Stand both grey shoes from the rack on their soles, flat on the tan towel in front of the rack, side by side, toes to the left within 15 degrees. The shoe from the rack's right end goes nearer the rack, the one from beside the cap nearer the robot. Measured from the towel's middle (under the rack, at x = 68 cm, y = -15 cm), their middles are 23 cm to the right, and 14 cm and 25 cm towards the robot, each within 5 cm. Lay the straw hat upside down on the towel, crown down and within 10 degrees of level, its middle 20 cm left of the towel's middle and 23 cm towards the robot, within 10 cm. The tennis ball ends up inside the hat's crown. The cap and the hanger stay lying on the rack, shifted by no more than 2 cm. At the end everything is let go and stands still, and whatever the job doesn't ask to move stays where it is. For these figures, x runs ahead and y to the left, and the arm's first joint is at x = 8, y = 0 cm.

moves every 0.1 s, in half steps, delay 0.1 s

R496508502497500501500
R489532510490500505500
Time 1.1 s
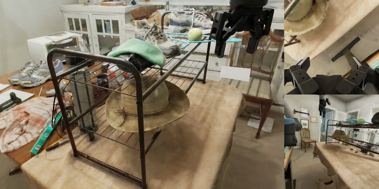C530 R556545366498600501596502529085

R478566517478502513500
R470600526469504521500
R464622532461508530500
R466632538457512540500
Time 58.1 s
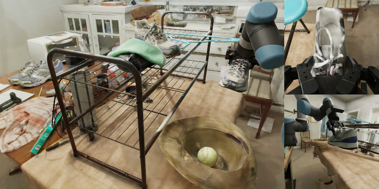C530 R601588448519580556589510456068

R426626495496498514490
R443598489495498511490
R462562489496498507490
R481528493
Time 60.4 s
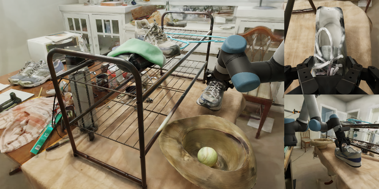C530 R585615457509585552589517457068

R498508515499500502490
R499510518
R499508518
R500508516497500501490
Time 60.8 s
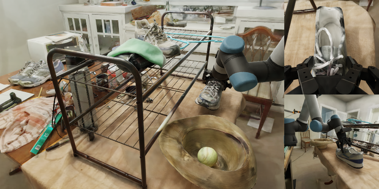C530 R585616460508585552589518457068

R500508516
R499508513
R500510512
R501508510
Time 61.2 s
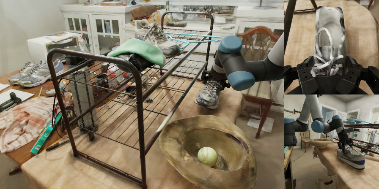C530 R584617462508585551588518457068

R501508510
R501506510
R502508508
R500506507
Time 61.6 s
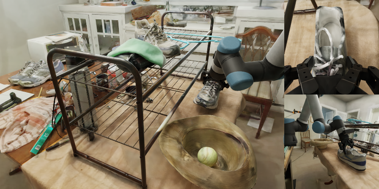C530 R584618464508586551588518457068

R501504505
R501504505
R502506504
R501506505
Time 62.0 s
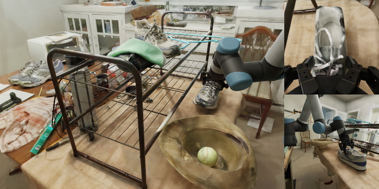C530 R584619465508586551588518457068

R501504505
R501504505
R501504505
R501504505
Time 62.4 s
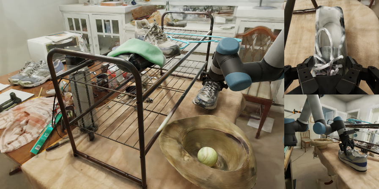C530 R584620465508586551588518457068

R501504505
R501504505
R501504505
R501504505
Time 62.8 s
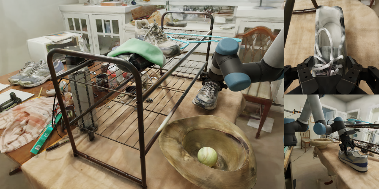C530 R583620466508586551588518457068

R502504504
R503504502
R502502501
hold
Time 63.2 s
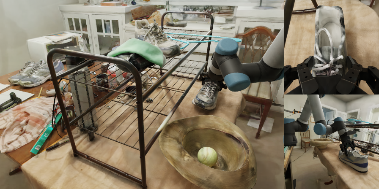C530 R583621467508586551588518457068

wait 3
R502500501500500500514
R502500501500500500510
R502500501500500500510
R502498501500500500505
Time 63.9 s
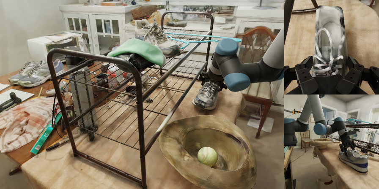C530 R583621467508586551588518457075

R498494492
R496488484
R493484477
R491484476
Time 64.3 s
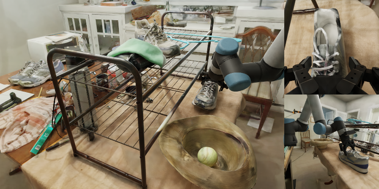C530 R583620466508585551588518457078

R489486475
R488486474
R489484472
R489484472
